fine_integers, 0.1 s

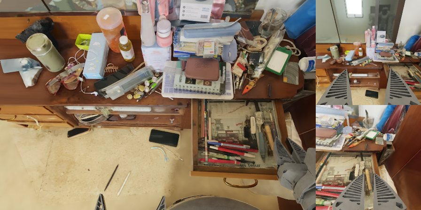R 515 -153 97, 74 -12 -66, -8 -99 10, 24. L 338 266 269, 93 2 -37, 2 -100 1, 119. Camera 370 192 717, 38 7 -92, 5 -100 -5
51484,-15305,9675,27588,-462,12300,2365,33847,26617,26911,-25936,-397,-17620,11907

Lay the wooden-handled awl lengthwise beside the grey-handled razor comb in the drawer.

48605,-14936,13585,27215,-469,12948,2538,33847,26617,26911,-25936,-397,-17620,11916
